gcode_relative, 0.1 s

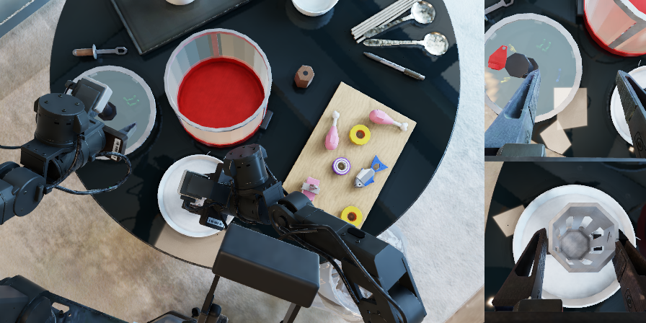R 286 131 110, -4 71 -70, 100 5 0, 50. L 352 298 202, 64 -6 -76, -9 -100 0, 64. Camera 239 19 960, 15 6 -99, 34 -94 0

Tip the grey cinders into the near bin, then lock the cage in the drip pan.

T1 G91 G1 X0.1 Y-0.1 Z0.3 A0.0 B0.2 C-3.9 S24.1
T2 G91 G1 X0.0 Y0.0 Z0.0 A0.0 B0.0 C0.0 S65.2
